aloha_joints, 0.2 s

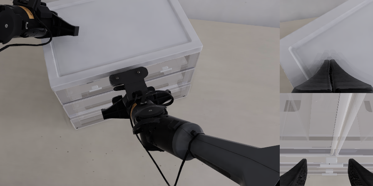R joints 62 108 -62 -70 20 90, 330 38 112, 62 31 -72, 45 -90 0, 52. L joints -13 89 -68 -1 29 1, 433 225 243, 69 -11 -72, -16 -99 0, 0. Camera 17 -29 717, 47 7 -88, 14 -99 0
[-0.219, 1.560, -1.183, -0.021, 0.500, 0.012, 0.00, 1.084, 1.893, -1.081, -1.227, 0.354, 1.567, 0.52]

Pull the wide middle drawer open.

[-0.218, 1.569, -1.176, -0.029, 0.510, 0.016, 0.00, 1.076, 1.892, -1.079, -1.230, 0.353, 1.567, 0.22]
